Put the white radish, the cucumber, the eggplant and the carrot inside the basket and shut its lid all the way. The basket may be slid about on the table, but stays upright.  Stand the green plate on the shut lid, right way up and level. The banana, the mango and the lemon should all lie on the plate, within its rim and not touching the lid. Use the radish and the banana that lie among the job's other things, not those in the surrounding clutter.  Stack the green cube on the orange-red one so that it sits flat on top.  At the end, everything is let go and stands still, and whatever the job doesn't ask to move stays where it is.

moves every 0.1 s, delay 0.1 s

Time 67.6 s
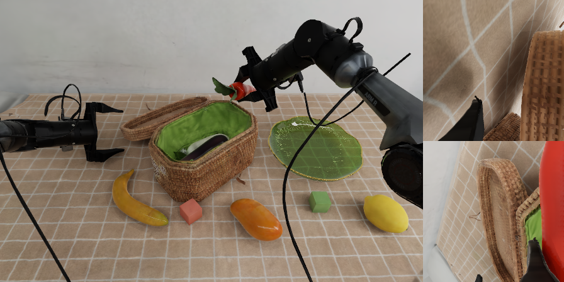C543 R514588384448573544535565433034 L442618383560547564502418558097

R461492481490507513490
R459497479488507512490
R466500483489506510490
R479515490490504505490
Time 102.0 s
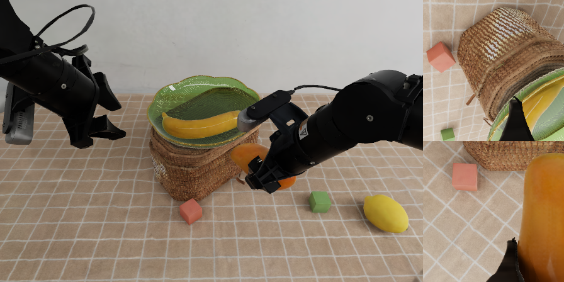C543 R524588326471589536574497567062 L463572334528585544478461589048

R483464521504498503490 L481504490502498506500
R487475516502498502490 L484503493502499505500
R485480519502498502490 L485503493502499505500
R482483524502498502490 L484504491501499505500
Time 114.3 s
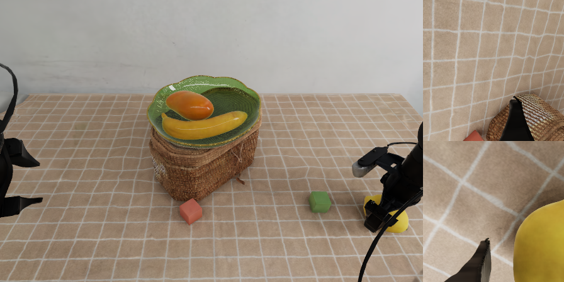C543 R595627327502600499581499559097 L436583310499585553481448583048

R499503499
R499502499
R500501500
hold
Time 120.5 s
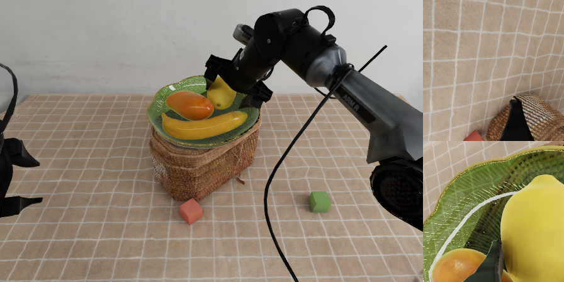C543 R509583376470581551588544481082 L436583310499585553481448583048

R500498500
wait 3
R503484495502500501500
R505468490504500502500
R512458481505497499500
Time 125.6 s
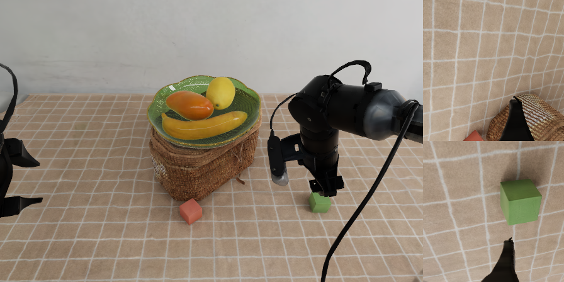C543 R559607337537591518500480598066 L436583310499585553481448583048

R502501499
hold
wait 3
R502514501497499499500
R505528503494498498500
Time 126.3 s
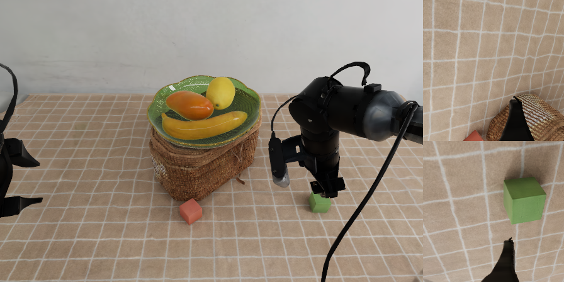C543 R561610336539591515500483599066 L436583310499585553481448583048

R507537503492497497500
R506536503493496498500
R504530504495496499500
R502519504497497500500
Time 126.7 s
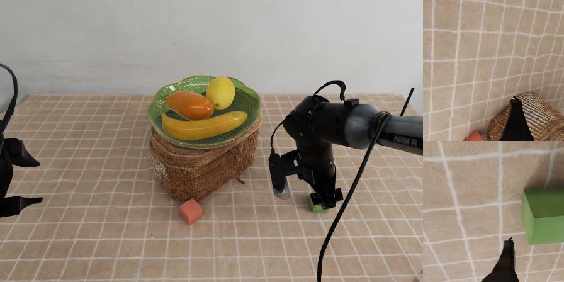C543 R563620336541591508498492600066 L436583310499585553481448583048

R501515503498498500500
R501513502498498500500
R501513502498498501500
R501512502498498501500
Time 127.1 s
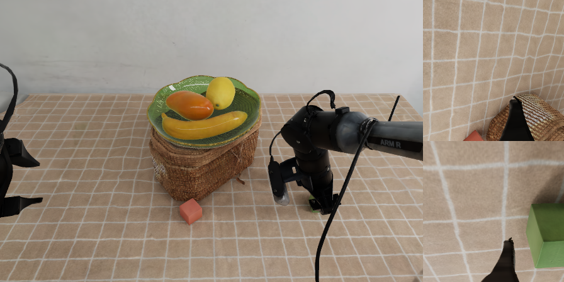C543 R564625336542590506497495600066 L436583310499585553481448583048

R501510503
R500510502499498501500
R499510502499498501500
R499510502499498501500
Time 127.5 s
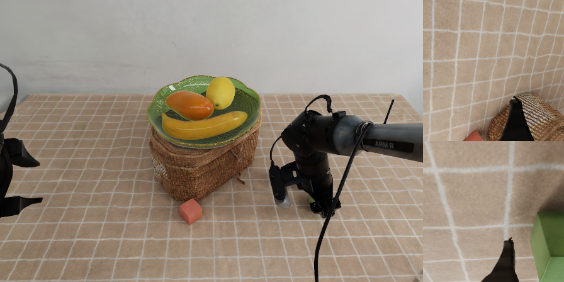C543 R565628336543590504496498600066 L436583310499585553481448583048

R499507502
R498504502
R498502502
R498501502
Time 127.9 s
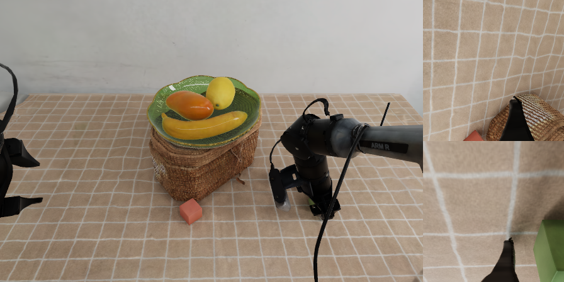C543 R566629336543590503496499600066 L436583310499585553481448583048

R498501502
R498501502
R498501502
hold
hold
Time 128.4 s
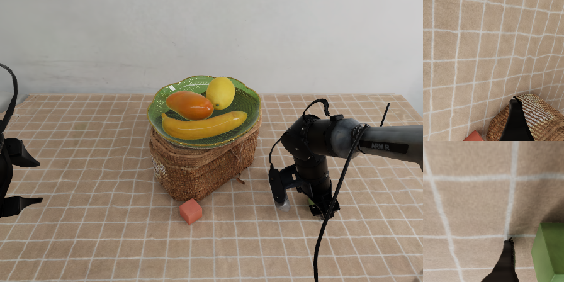C543 R565630336542591504495498600066 L436583310499585553481448583048

hold
hold
R500500500500500500460
R500500500500500500460
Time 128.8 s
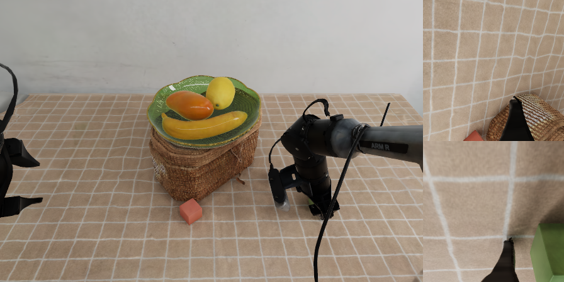C543 R565630336542591504495498600052 L436583310499585553481448583048

R500500500500500500460
R500500500500500500469
R500500500500500500473
R500500500500500500473
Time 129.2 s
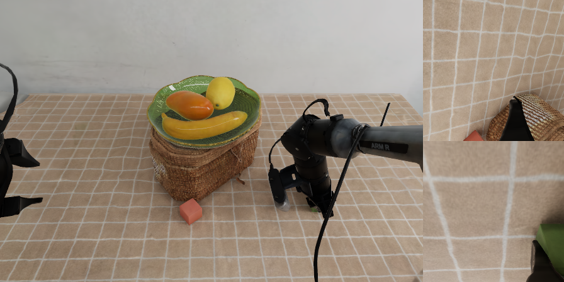C543 R565630336542591504495498600028 L436583310499585553481448583048

R500500500500500500473
R496484500502500500490
R492468500505500501490
R482457497506495502490
R473452494506490502490
R464464490504484502490
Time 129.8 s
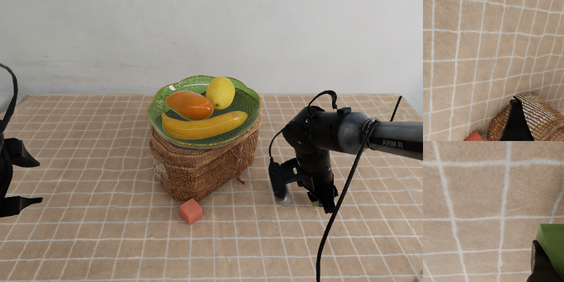C543 R562620336540591510490493599028 L436583310499585553481448583048

R460476486501480501490
R459486484500477501490
R460490482499476500490
R461492482499476500490
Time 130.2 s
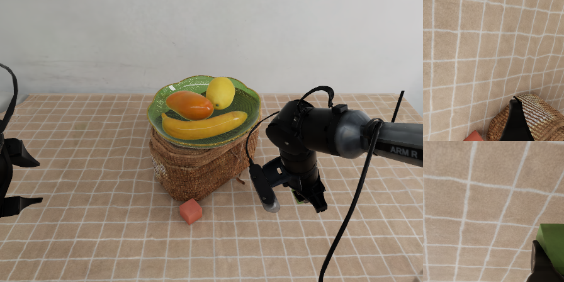C543 R547615330536591520464494593028 L436583310499585553481448583048

R461493484499476500490
R461493486500476501490
R461493488500476501490
R460493491500475500490
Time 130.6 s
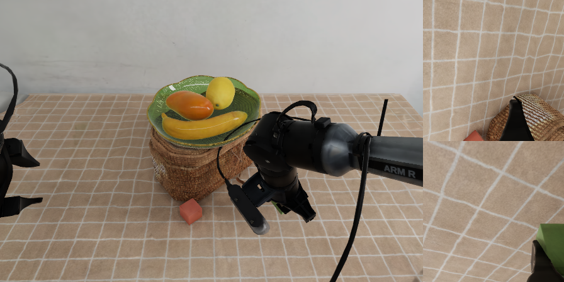C543 R537615326531592526444496583028 L436583310499585553481448583048

R460492493500475500490
R457491497501475500490
R456493499501475500490
R456494500501475500490
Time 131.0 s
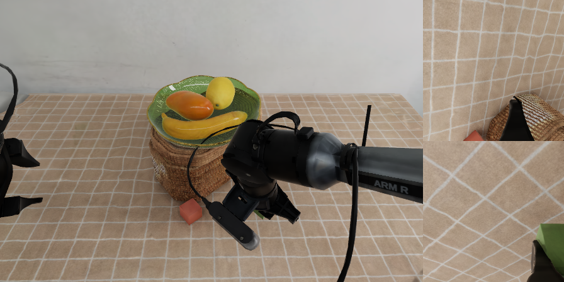C543 R523613324522592533421497562028 L436583310499585553481448583048

R456494502501475499490
R455494502502475499490
R455494501502475499490
R455494501502475499490
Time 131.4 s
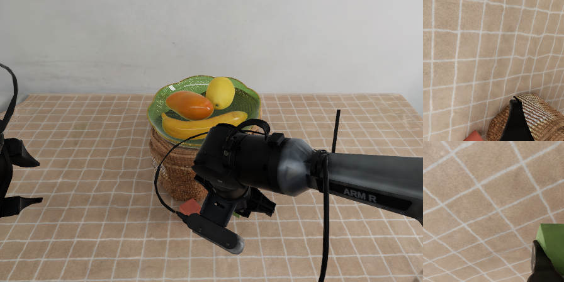C543 R509612324514592537408498538028 L436583310499585553481448583048

R455494503502475499490
R457497506503476499490
R460499507503478499490
R471499505502485499490
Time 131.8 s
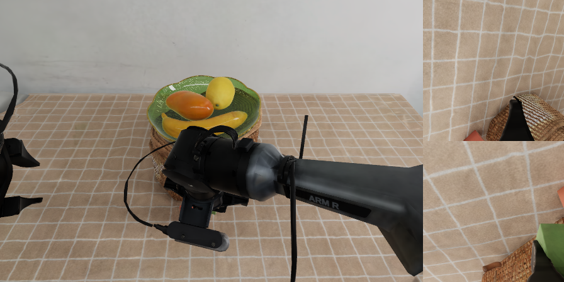C543 R498613326506591541401500516028 L436583310499585553481448583048

R479503506502489500490
R484507506502492500490
R487505505501494501490
R490506505501496501490
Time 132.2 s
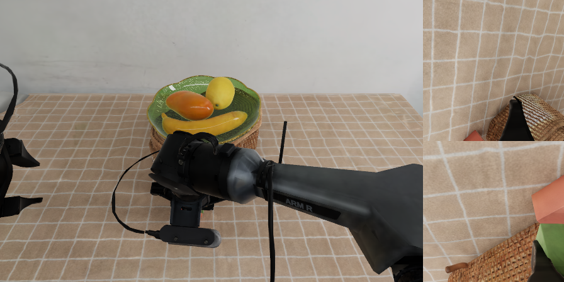C543 R493616327504591541400501506028 L436583310499585553481448583048

R493505505
R494506505
R495503504
R496503504
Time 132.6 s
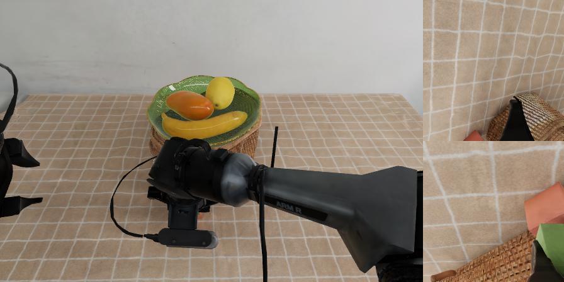C543 R492618328502591541400500504028 L436583310499585553481448583048

R498504504
R498505505
R498506505
R499506504
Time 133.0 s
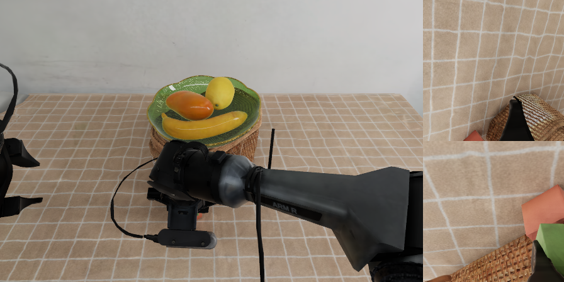C543 R491620329501591542400500503028 L436583310499585553481448583048

R500504502
R500501502
R500500501501500500530
R500499502501500500530
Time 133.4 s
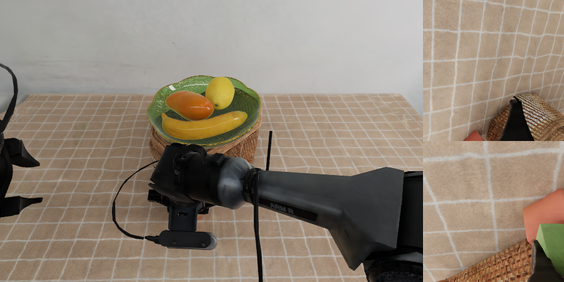C543 R491621329501591542400500503042 L436583310499585553481448583048

R500499502501500500524
R499499501501501500505
hold
hold
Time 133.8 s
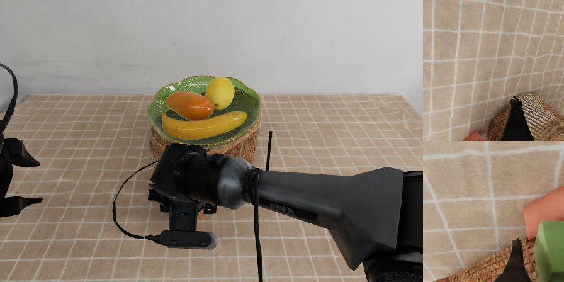C543 R492621330502591542400500504056 L436583310499585553481448583048

hold
hold
hold
hold
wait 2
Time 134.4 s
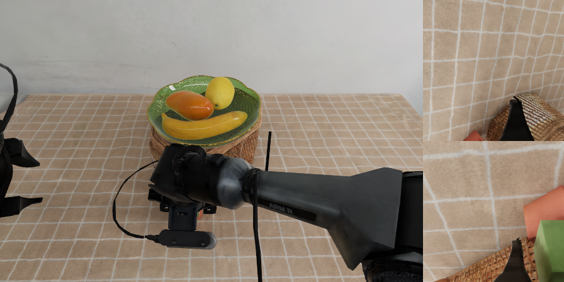C543 R491621330502590543400500504056 L436583310499585553481448583048

R499486490
R499474480
R508460477499502502500
R517451478499505504500
R530458488498509506500
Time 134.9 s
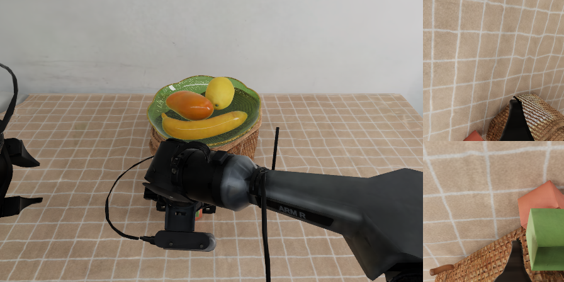C543 R492611325500590544400498505056 L436583310499585553481448583048

R537470496496511507500
R541478503496512507500
R530486503496509505500
R529486502497509506500
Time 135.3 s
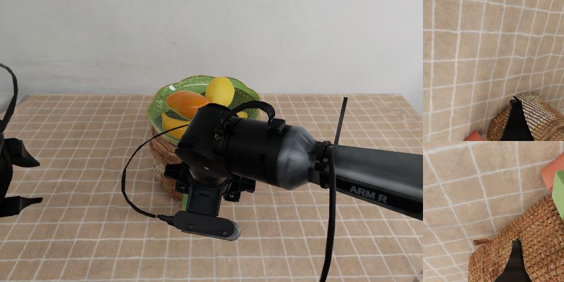C543 R503601326499591542402491517056 L436583310499585553481448583048

R533485500497510507500
R538483499497512509500
R528487500498509507500
R527487499499509508500
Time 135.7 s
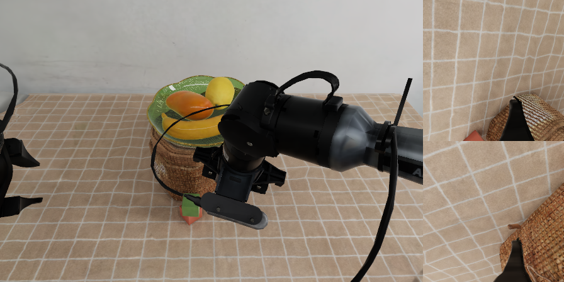C543 R515596327498592540405486528056 L436583310499585553481448583048

R531486497499510509500
R537484496499512510500
R526488497499509508500
R526489495499510508500
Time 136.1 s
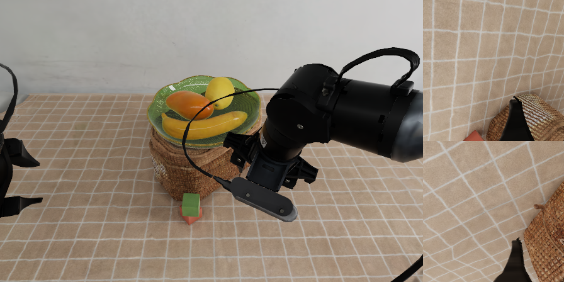C543 R525592327496591540410479539056 L436583310499585553481448583048

R530489493500511509500
R535487492500512511500
R537487489500514512500
R537488487500514512500
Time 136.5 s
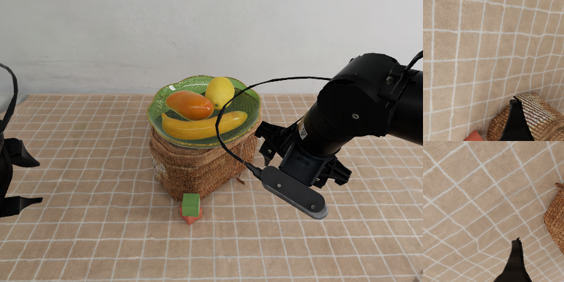C543 R536588326494591541418471550056 L436583310499585553481448583048

R533490487501513511500
R533491485501513511500
R534492482502514512500
R529494484502513511500
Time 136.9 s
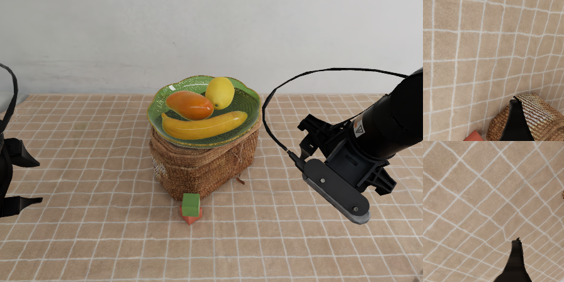C543 R549584321491589544430463561056 L436583310499585553481448583048

R526495483502513511500
R523497483502512510500
R521498484502511510500
R515498487502509508500
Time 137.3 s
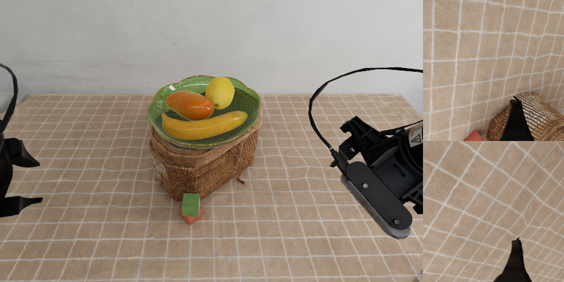C543 R558583316489587547443455569056 L436583310499585553481448583048

R511499489502507507500
R509500490502506506500
R507501491502506506500
R506500492502505506500
